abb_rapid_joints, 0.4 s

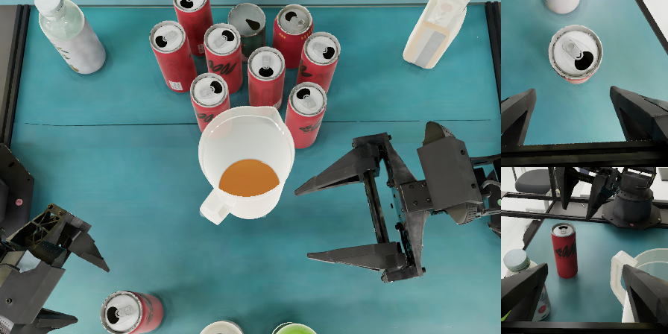R joints 11 -21 48 1 -15 0, -71 -54 277, -16 97 -21, 99 16 0, 64. L joints -29 -34 52 0 36 0, -142 214 179, -29 -51 -81, -88 48 1, 64. Camera -165 6 807, 28 1 -96, 0 -100 -1
T_ROB_R: MoveAbsJ [10.8,-21.5,48.2,0.5,-14.6,0.0], vmax, fine, tool0;
T_ROB_R: g_MoveTo 63.8;
T_ROB_L: MoveAbsJ [-29.4,-33.9,52.0,-0.1,35.6,-0.1], vmax, fine, tool0;
T_ROB_L: g_MoveTo 63.6;

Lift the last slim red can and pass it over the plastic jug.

T_ROB_R: MoveAbsJ [10.9,-21.7,48.5,-0.3,-14.8,0.7], vmax, fine, tool0;
T_ROB_R: g_MoveTo 64.6;
T_ROB_L: MoveAbsJ [-29.5,-33.0,51.7,0.0,35.6,-0.3], vmax, fine, tool0;
T_ROB_L: g_MoveTo 64.6;
